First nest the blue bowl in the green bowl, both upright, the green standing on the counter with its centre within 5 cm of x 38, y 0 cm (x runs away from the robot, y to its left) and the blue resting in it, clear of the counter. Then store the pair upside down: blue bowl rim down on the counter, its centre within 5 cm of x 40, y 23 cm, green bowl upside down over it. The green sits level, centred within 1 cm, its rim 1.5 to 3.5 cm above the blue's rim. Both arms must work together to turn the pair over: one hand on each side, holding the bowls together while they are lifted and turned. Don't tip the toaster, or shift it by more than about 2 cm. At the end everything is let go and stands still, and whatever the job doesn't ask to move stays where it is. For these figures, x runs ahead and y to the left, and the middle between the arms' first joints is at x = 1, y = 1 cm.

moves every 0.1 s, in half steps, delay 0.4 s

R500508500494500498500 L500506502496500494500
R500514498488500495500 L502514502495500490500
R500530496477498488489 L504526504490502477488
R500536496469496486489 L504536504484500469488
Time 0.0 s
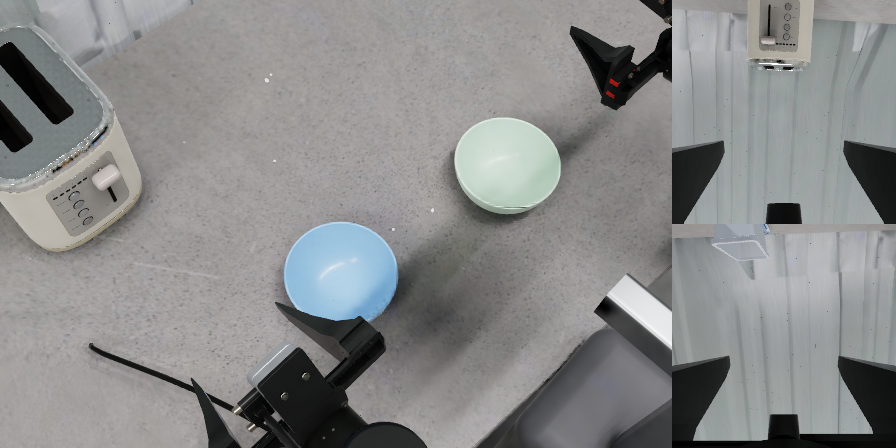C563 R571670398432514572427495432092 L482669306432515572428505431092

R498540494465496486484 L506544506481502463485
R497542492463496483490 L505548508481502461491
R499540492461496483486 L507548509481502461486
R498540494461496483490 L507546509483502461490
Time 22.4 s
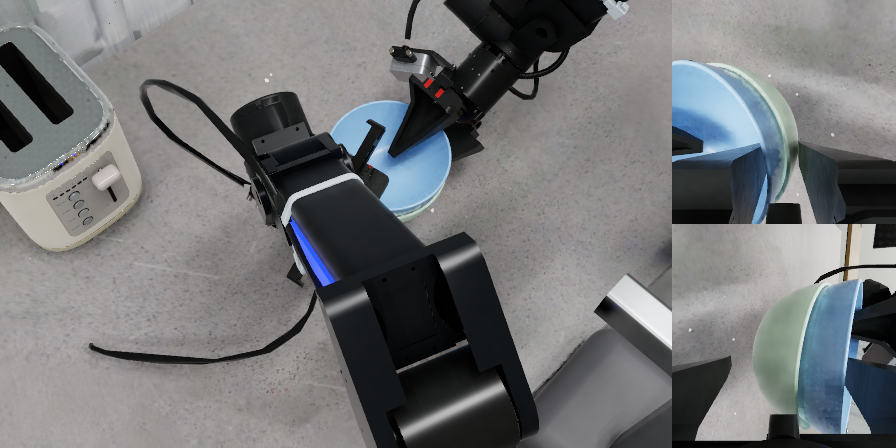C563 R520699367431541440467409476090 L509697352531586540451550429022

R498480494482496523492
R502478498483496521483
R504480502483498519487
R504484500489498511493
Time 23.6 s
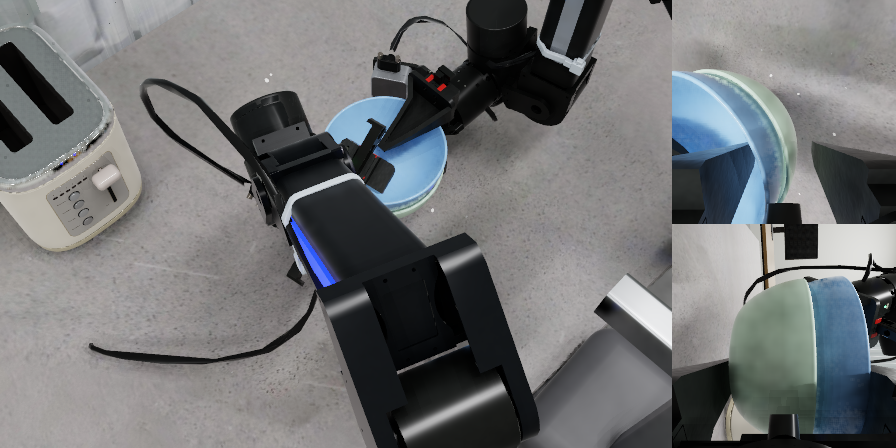C563 R515695364427502431496400501072 L509696352531586540451551429044

L498500498504500496505
L496500496509502493505
L498500500519506485513
L500498506527508482511
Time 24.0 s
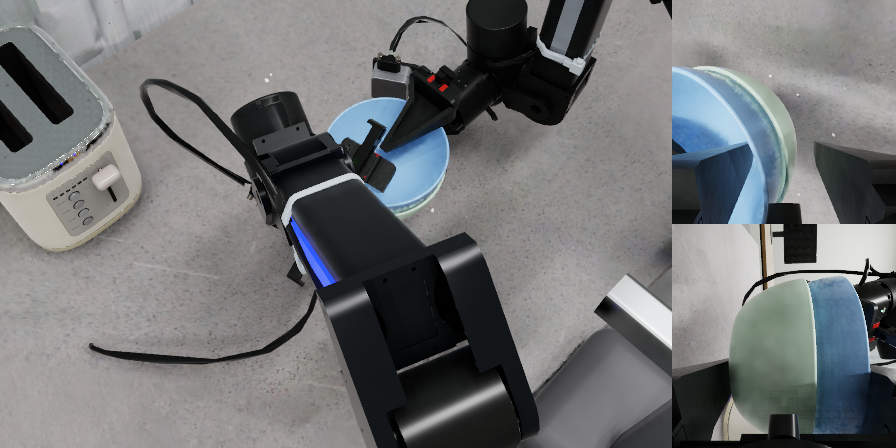C563 R515694363428502430497400501071 L509696352531586540451551429046

L501498510532510478518
L503498514534510476513
L505500512536510476519
L503498512536510476513
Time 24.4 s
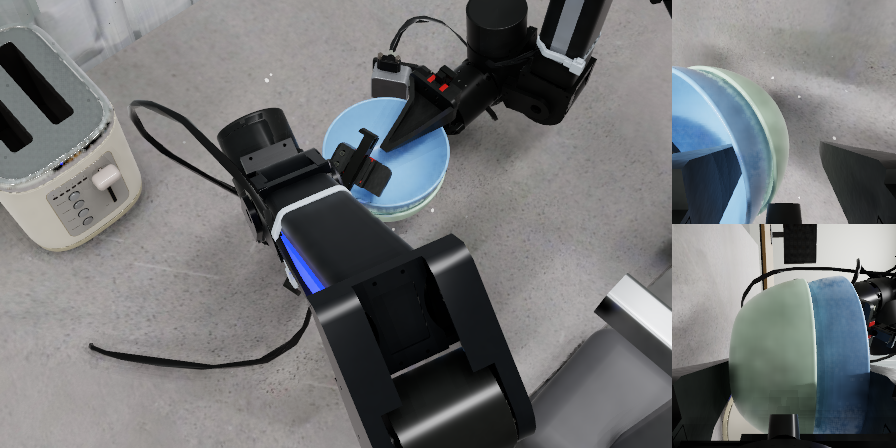C563 R515694363428501430497400501071 L508697351536582545454557432057

L503492514536510474511
L505488516536510474505
L507484517536510474500
L507482517536510472500
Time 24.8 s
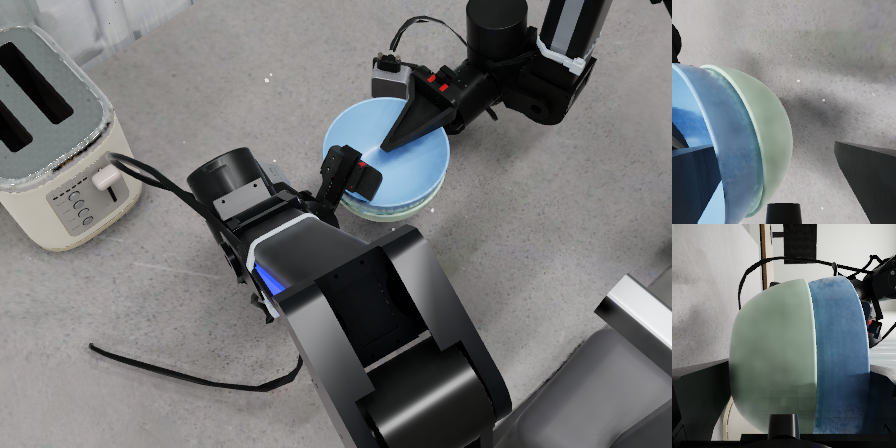C563 R515694363428501430497400501071 L508699352549566557462575446081

L507482515536510472500
L507482513534510472500
L505482510530508476500
L503482508525508480500
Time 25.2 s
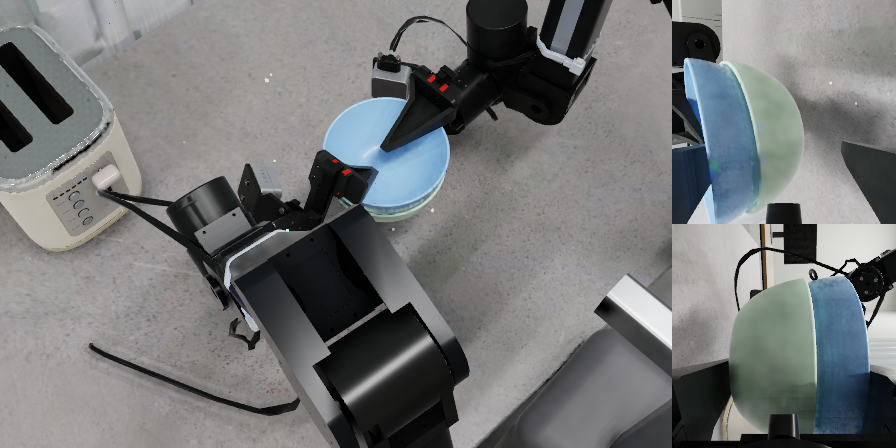C563 R515694363428501430497400501071 L509698355562542566475591466088

L502484504521506481495
L502486500521504481495
L502486498521502481483
L500482500521502483486
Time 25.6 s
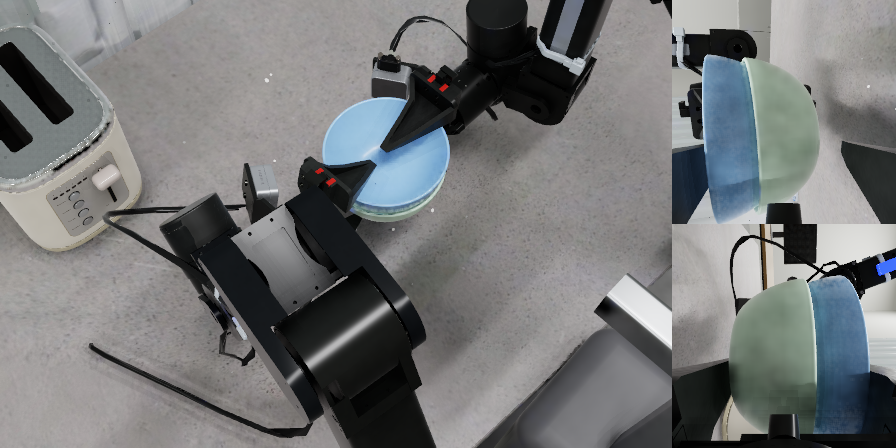C563 R515694363428501430497400501071 L510697358570520569488598483088

R500500502500502502491 L498484500513500491484
R500498502500500502490 L498490496504500496490
R502498500500500502491 L500494496500500498490
L500496494500502500490
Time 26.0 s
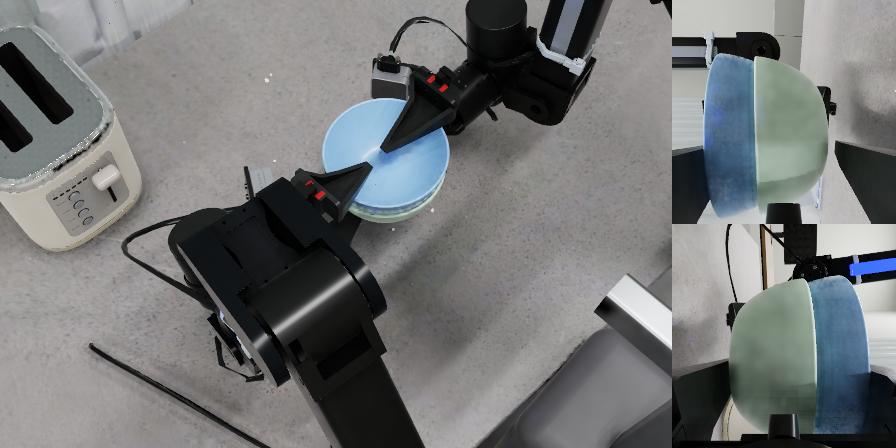C563 R515694363428502430497400501072 L510696358572505569498600494075

L500496494
L500496494
L502498496
L502498496
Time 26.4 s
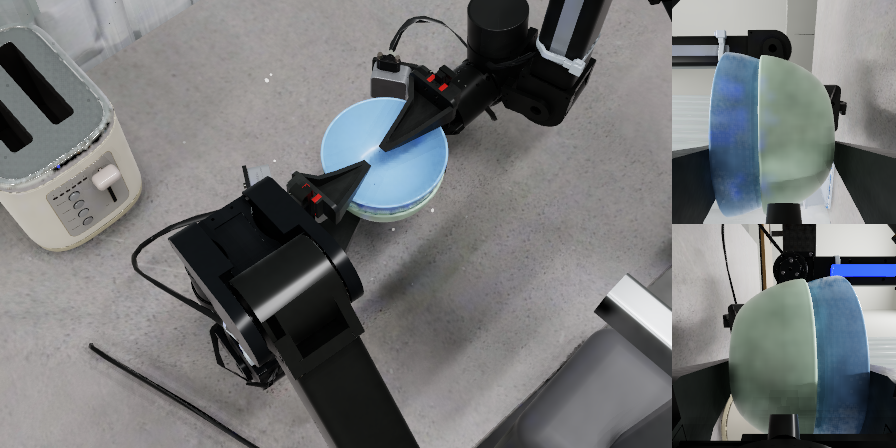C563 R515694363428501431497400501072 L510695359571501570501600497072

L502498496
L502498496
L502498496
L502498496
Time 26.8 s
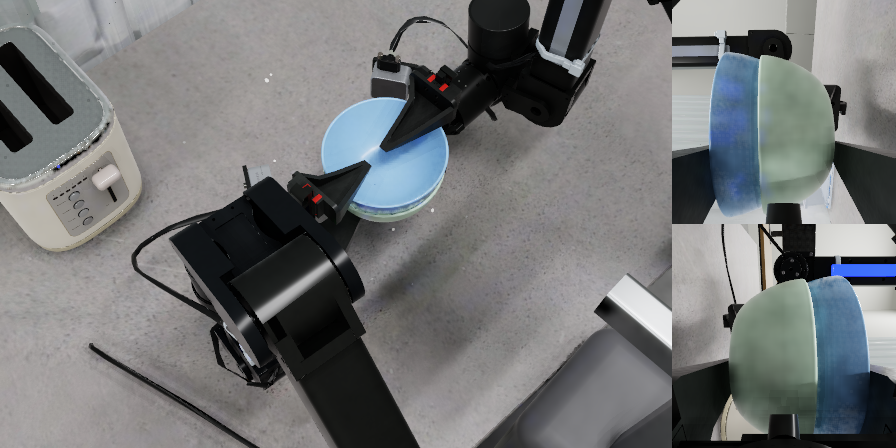C563 R515694363428501431498400501072 L510695359571501570501600497072

L502498496
L502498496
L502498496
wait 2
R500502500519500517490 L502498498519502517490
R500502500538500535490 L502498498538502535490
R500502500555500552490 L502498498555502552490
R500502500562500560490 L502498498562502560490
R500502502570500567490 L502498498569502569490
R500500500575498573490 L502498498575504573490
R500502500579498576490 L504500498579504578490
